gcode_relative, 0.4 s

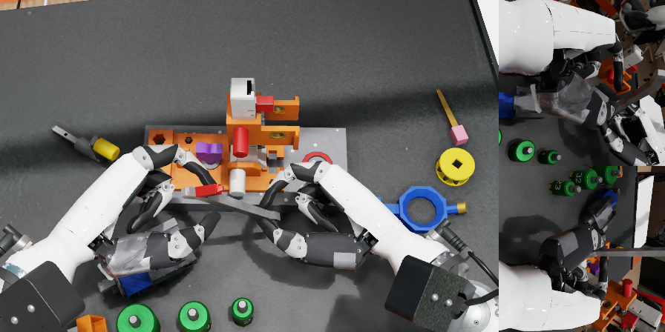R 314 -5 122, 12 96 -25, 98 -8 16, 7, tips 10 92 180, 0 115 179, -11 82 116, -28 85 117, -46 87 119. L 307 36 189, -3 -96 -28, -98 7 -16, 18, tips 6 -86 182, -4 -121 179, -16 -83 118, -33 -83 117, -51 -87 118. Camera 94 36 769, 39 -5 -92, -14 -99 0

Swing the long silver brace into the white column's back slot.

T1 G91 G1 X0.0 Y0.0 Z0.0 A0.0 B0.0 C0.0 S0.0
T2 G91 G1 X-0.3 Y-10.0 Z-8.9 A-0.6 B0.0 C0.7 S24.2
